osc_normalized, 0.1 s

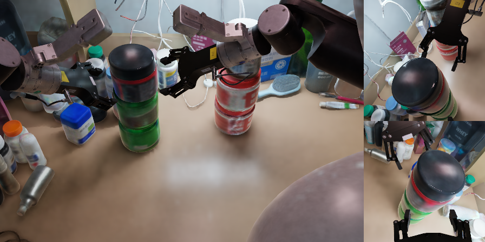R 537 57 223, 45 72 -53, 89 -30 33, 68. L 546 194 225, 40 -63 -67, -91 -17 -38, 69. Camera -45 217 726, 65 -21 -73, -33 -95 -1

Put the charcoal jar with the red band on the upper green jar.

[-0.104, -0.031, 0.000, 0.000, 0.000, 0.000, -1.00, -0.107, 0.027, 0.003, 0.000, 0.000, 0.000, -1.00]
